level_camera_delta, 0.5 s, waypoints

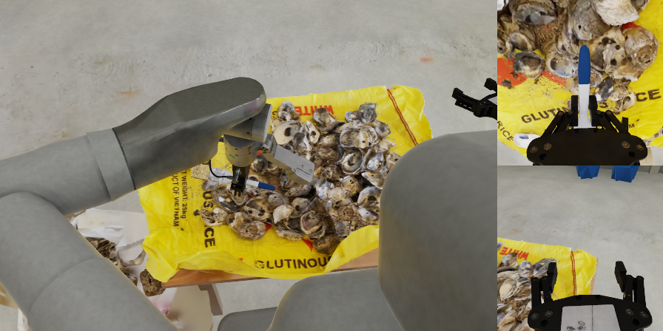R 455 548 507, -31 28 91, 94 -2 33, 70. L -13 685 375, 0 99 12, -24 12 -96, 13. Camera 782, 0 86 52, 100 0 0

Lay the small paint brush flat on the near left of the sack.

L505517380487511500487
